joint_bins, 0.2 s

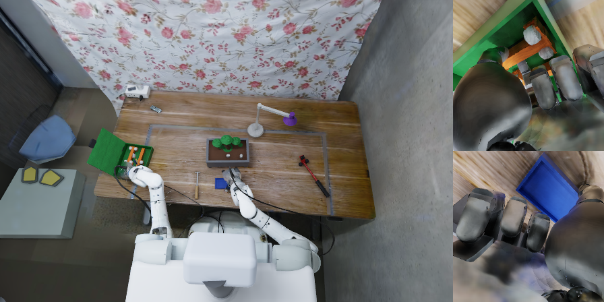R joints -50 -29 -51 -120 -82 -33 54, 425 6 13, -1 27 -96, -100 -5 0, 58, tips 26 -126 249, 24 -198 249, 29 -143 144, 51 -139 138, 63 -149 117. L joints 53 4 -12 -98 91 56 -50, 492 506 19, 24 -16 -96, 4 99 -15, 18, tips -41 155 227, -40 182 226, -14 157 133, 6 159 130, 24 168 117. Camera -83 -30 1392, 45 3 -89, 4 -100 -1

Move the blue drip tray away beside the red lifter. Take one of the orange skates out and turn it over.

128 128 128 128 128 128 128 38 128 128 128 128 128 128 128 128 128 128 128 128 128 128 128 128 128 128 128 128 128 128 0 129 129 127 128 128 128 128 128 128 128 128 128 128 128 128
